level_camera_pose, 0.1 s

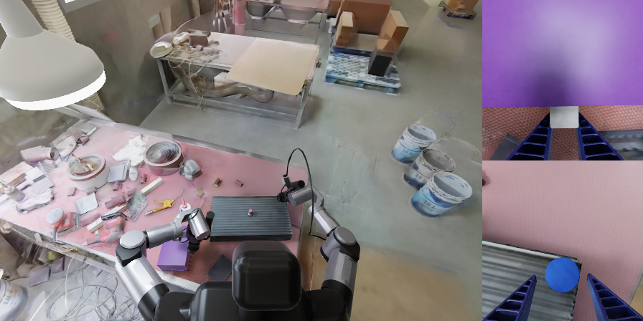R 270 1106 701, -15 82 56, 97 0 25, 59. L -221 1151 425, -25 97 1, 3 0 100, 26. Camera 1234, 1 75 66, 100 -2 0
R567777425485582556597500525059 L445788356475597501503500600026

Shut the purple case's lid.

R567778426485582556597500525060 L445788356475597501503500600019
